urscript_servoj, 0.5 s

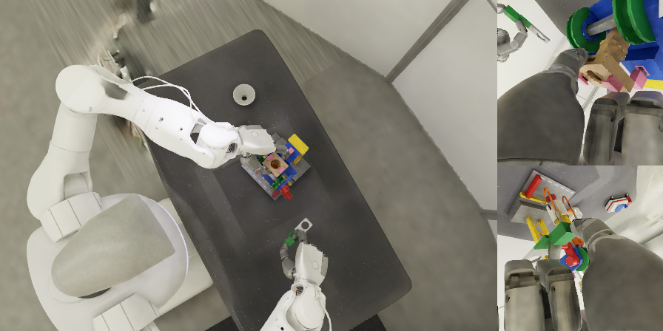R joints 155 -45 -81 103 -49 -3 21, 456 -197 284, -8 44 -90, -98 -21 -2, 23, tips -47 -82 194, -44 -111 194, -23 -77 97, -4 -81 91, 15 -88 82. L joints 124 -36 -27 101 -35 -6 -39, 526 19 331, 14 -49 -86, 97 25 1, 44, tips -47 72 199, -47 128 199, -21 75 100, -1 76 94, 18 83 84. Camera 385 -87 1322, 8 14 -99, 87 -50 0
servoj([2.7084, -0.7865, -1.4054, 1.7998, -0.8530, -0.0554, 0.3621]) # right
rq_move(194) # right
set_thumb([-0.047, -0.082, 0.194]) # right
set_index([-0.044, -0.111, 0.194]) # right
set_middle([-0.023, -0.077, 0.097]) # right
set_ring([-0.004, -0.081, 0.091]) # right
set_little([0.015, -0.088, 0.082]) # right
servoj([2.1691, -0.6364, -0.4712, 1.7622, -0.6189, -0.1040, -0.6787]) # left
rq_move(142) # left
set_thumb([-0.047, 0.072, 0.199]) # left
set_index([-0.047, 0.128, 0.199]) # left
set_middle([-0.021, 0.075, 0.100]) # left
set_ring([-0.001, 0.076, 0.094]) # left
set_little([0.018, 0.083, 0.084]) # left

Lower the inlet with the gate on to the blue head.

rq_move(255) # right
servoj([2.2329, -0.6004, -0.5756, 1.7616, -0.5628, -0.1530, -0.6148]) # left
rq_move(255) # left
